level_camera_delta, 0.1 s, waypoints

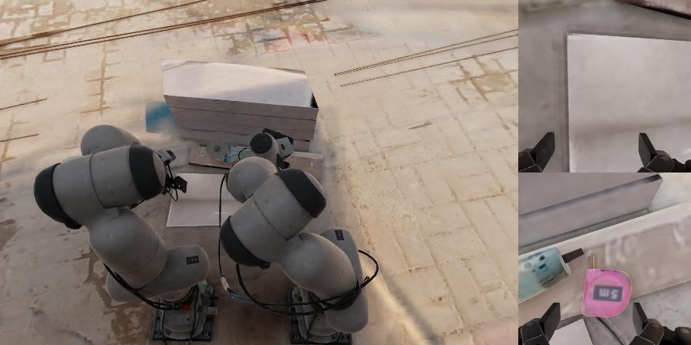R 60 1076 628, 16 93 34, 90 0 -43, 80. L -343 1114 517, 25 97 0, 97 -25 -3, 89. Camera 1172, 0 88 48, 100 0 0

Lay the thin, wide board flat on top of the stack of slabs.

R483481451481481523501 L500500499500500500499
